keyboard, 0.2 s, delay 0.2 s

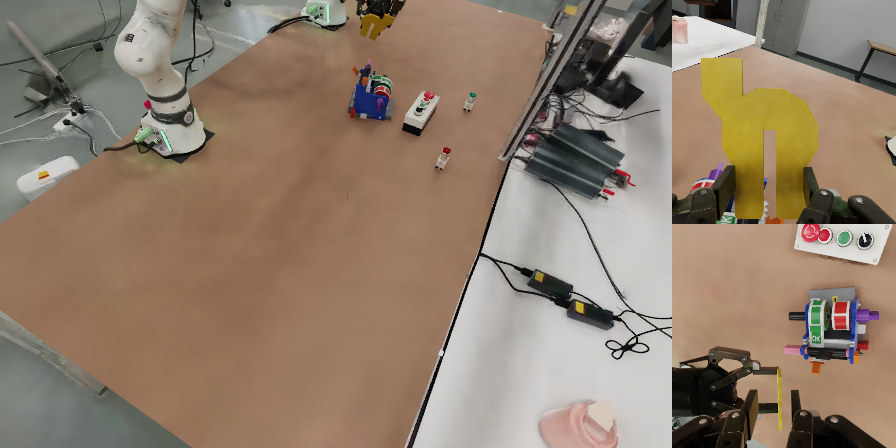R 212 481 1181, -10 90 43, -25 39 -89, 32. L 155 590 1261, -26 42 -87, -96 -23 17, 59. Camera 863, 5 80 60, 100 -6 0

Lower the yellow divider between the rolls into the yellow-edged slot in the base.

R> x1 L> x40
